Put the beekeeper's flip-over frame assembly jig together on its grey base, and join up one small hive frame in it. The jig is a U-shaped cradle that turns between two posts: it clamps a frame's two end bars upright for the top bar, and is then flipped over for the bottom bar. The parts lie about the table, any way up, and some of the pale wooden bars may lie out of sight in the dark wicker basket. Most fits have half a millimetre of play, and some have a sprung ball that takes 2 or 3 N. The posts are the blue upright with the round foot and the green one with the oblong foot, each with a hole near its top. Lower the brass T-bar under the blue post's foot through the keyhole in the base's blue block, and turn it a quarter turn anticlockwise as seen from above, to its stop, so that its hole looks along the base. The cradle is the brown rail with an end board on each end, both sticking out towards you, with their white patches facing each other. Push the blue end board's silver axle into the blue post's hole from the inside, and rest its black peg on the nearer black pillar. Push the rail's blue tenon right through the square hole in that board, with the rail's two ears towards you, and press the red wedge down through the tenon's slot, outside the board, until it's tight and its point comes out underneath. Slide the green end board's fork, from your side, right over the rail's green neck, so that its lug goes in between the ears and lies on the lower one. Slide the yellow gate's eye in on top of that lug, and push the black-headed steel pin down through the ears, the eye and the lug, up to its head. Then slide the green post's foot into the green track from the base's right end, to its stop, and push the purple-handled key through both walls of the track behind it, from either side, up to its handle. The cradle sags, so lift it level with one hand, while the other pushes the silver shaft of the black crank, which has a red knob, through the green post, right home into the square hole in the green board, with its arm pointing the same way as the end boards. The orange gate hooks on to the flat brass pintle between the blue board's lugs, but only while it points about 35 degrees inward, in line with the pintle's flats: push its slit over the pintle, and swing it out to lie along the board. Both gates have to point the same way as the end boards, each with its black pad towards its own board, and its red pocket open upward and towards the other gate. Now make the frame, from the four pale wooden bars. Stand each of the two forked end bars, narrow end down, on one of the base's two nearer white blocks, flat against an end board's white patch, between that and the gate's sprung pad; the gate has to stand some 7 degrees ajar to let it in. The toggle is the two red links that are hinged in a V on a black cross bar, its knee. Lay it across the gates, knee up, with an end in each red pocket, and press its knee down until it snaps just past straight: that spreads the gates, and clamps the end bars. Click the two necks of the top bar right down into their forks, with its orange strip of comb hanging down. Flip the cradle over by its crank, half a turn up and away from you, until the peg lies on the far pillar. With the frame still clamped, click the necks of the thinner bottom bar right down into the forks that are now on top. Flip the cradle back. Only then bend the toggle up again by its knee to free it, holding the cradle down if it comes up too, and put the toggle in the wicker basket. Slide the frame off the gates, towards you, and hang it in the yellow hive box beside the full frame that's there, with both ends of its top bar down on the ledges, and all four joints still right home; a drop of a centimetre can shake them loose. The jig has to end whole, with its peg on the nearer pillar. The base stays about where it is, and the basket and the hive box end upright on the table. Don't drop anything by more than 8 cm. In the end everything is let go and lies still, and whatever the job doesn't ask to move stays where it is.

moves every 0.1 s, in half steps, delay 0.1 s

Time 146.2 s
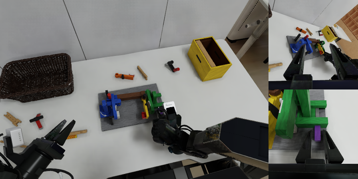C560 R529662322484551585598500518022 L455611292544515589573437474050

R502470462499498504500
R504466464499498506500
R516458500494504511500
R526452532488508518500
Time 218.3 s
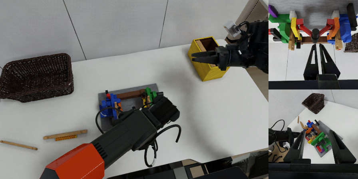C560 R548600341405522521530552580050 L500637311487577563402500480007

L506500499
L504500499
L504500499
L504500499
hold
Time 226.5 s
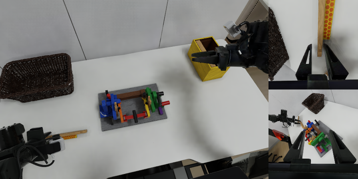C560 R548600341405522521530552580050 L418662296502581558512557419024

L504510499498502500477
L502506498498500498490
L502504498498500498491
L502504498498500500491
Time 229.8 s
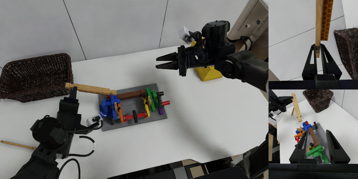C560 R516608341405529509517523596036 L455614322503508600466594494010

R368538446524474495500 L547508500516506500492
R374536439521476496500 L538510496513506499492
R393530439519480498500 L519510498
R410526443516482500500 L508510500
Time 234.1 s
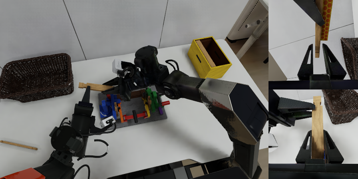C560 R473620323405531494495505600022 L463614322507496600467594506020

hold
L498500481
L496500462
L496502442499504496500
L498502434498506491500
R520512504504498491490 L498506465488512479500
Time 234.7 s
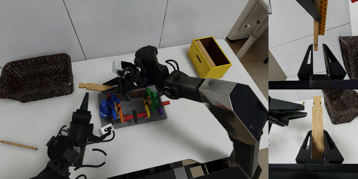C560 R473620323405531494495505600022 L462615315507496600468595506020

R539522507508496481490 L500508500480518469500
R560528505508494473490 L490506516474518459500
R575522502508492471490 L488504518470518452500
R577514494506490475490 L481502510468514452500
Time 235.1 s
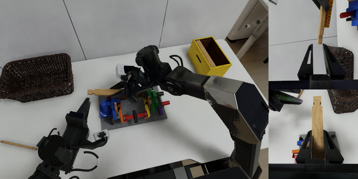C560 R481627323412547491490501599022 L464619313523510597493599491020

R576508490503490478490 L481500504466510451500
R564512488501492484490 L482498500464508451500
R554518487501492488490 L482496498464508451500
R531524490500496492490 L482494500462504451500
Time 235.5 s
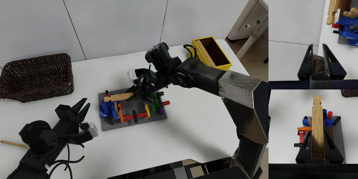C560 R494630320421559485482500598022 L462621313539525589526589464020

R513528497 L484492500462502451500
R502516498 L485488501462502451500
R502508498 L485490503461502453500
L484490507459500452500
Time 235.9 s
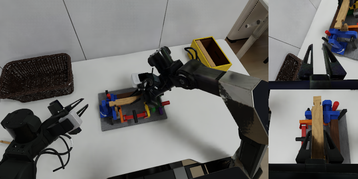C560 R497634319423561484481502598022 L460620312553532579553560440020

L483492511457500452500
L482490515459500452500
L480490516459498452500
L478488518457498454500
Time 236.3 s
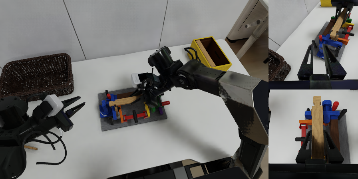C560 R497634319422561484481502598022 L459618313566533567566517427020

L476486517457500454500
L473484519459500454500
L469484518459500454500
L470484514464500459531
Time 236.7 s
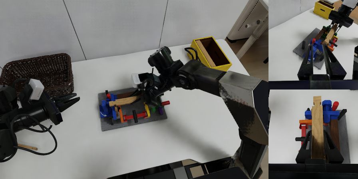C560 R497634319422561484481501598022 L455614315578527557563471428020

L470484514469498464531
L476486509473500472518
L478488507480500477500
L486494507488500487500
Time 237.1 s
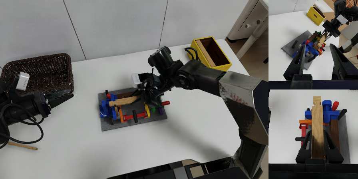C560 R497634319422561484481501598022 L451611316584519551552442437050

L491500504
hold
hold
hold
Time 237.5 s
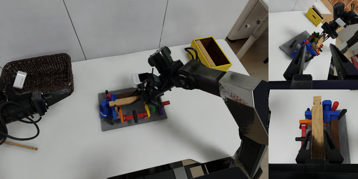C560 R497634319422561484481501598022 L449611317584518550549438439050

hold
R502502500498498500490
R502506502496500499490
R502512502
R502512502
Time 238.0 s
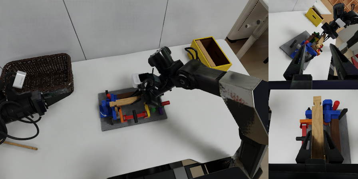C560 R497635319423561484481502598022 L449611317584518551549438439050

R500514500
R498512500
R500512500
R500512498
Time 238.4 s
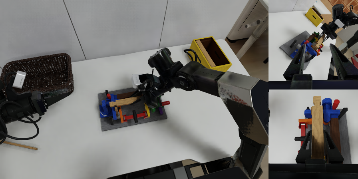C560 R497636319422561484481502598022 L449611317584518551549438439050

R500514498
R500514498
R500514498
R500514498
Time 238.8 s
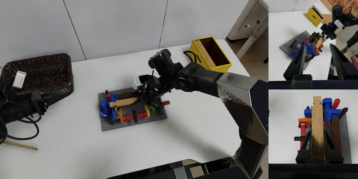C560 R497637319422560484481501598022 L449611317584518551549438439050

R502520498495500495490
R504526499493500492490
R504524499493500492490
R505530497493500492490
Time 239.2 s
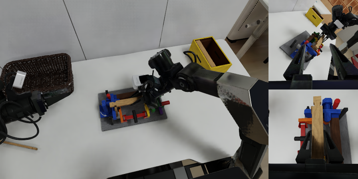C560 R497637319422560484481501598022 L449611317584518551549438439050

R507534497492500490490
R506534499492502490490
R507536497492502490490
R509542498490502488490
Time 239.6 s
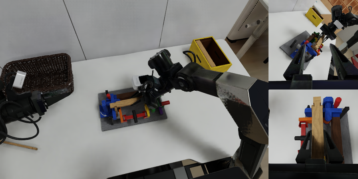C560 R497637319422561483481502598022 L449611317584518551549438439050

R509542498490502488490
R509546496490502488490
R511552496489502485490
R511552496489502485490
R513556497487504483490
R513552497489504483490
R513552497489504483490
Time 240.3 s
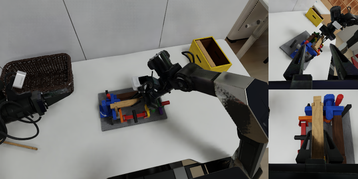C560 R497639319423561482481504598022 L449611317584518551549438439050

R515556497487504483490
R517562498488504481490
R517562498488504481490
R515560495488504481490
R515560495488504481490
R515560497488504481490
R517560498488504481490
R517560498488504481490
R515560497488504481490
R515560495488504481490
R515560495488504481490
R509528498494502490514
R500494500502500500511
R511478505501498504507
R523460509503500507500
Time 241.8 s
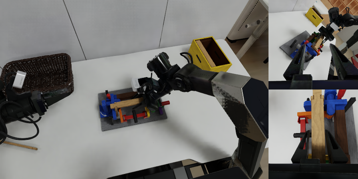C560 R498641318425564482481506598032 L449611317584518551549438439050

R542454513
R552452516
R577464521505496513500
R597478523507490524500
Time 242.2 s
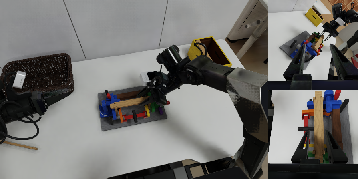C560 R506633320423561481479503598032 L449611317584518551549438439050

R620494522507496532500
R626496522511500541500
R617508518515508542500
R603520517515514542500
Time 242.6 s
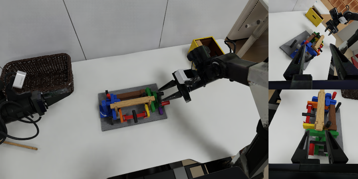C560 R527631323411540480473487595032 L449611317584518551549438439050

R568550507510510527500
R538574506500510510500
R513574499497504503500
R504566491494500501500
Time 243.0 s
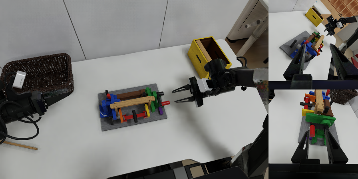C560 R538640325404526489481473595032 L449611317584518551549438439050

R501536494
R500514498
hold
hold
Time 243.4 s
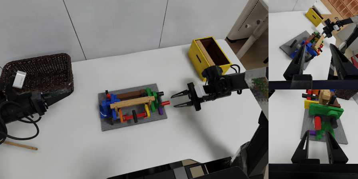C560 R538646324404526488481476595032 L449611317584518551549438439050

hold
hold
hold
R486502499
R475502501
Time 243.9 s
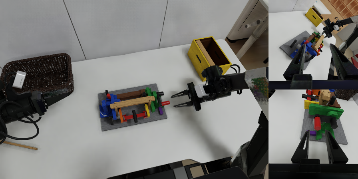C560 R538646324404526488482477596032 L449611317584518551549438439050

R479502493
R481502492
R481504494
R481504494
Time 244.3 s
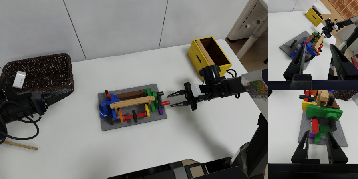C560 R535647324404525489483477596032 L449611317584518551549438439050

R483504492
R489502494
R489504494
R487506495
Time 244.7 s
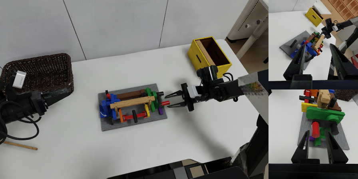C560 R532647324404525488482476596032 L449611317584518551549438439050

R487506495
R493504496500500500474
R497502497500500500474
R498502498500500500487
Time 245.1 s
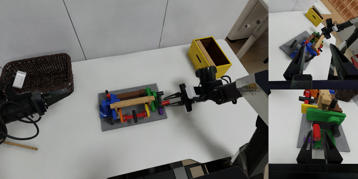C560 R531648323404525488482476596018 L449611317584518551549438439050

R498500502502500498491
R498502500500500498491
R500500500500500500491
hold
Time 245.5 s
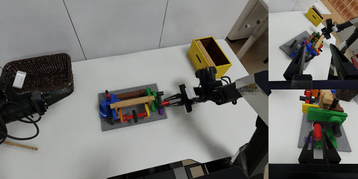C560 R530648323404525488482477596016 L449611317584518551549438439050

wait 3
R498494500
R498486502502500500490
R497476503
R498466508
